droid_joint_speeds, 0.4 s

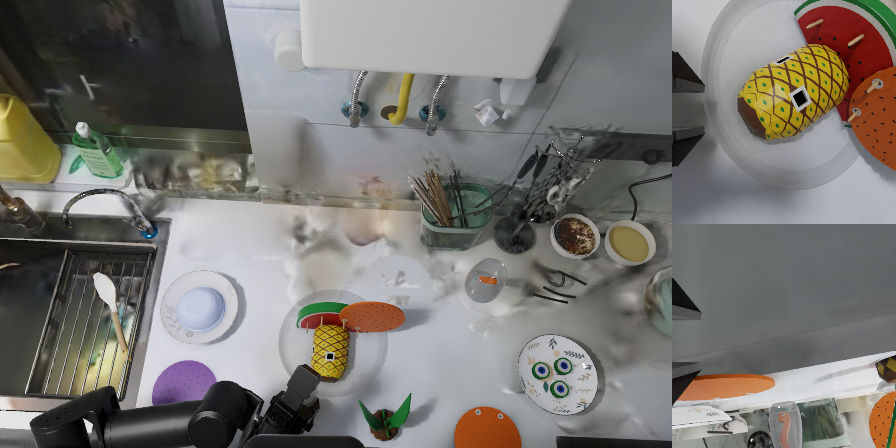R joints 13 -75 88 -125 -7 37 -90, 84 -334 -16, 93 -10 -36, 33 -21 92, 33. L joints -30 45 -72 -138 92 39 73, 252 18 44, 47 -29 -83, -53 -85 0, 26. Camera 52 -26 1252, 45 0 -89, 5 -100 2

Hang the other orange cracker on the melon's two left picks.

[0.97, 0.24, -1.10, 0.44, 0.76, -0.03, 0.00, 0.70, 0.00, 0.00, 0.00, 0.00, 0.00, 0.00, 0.00, 0.75]
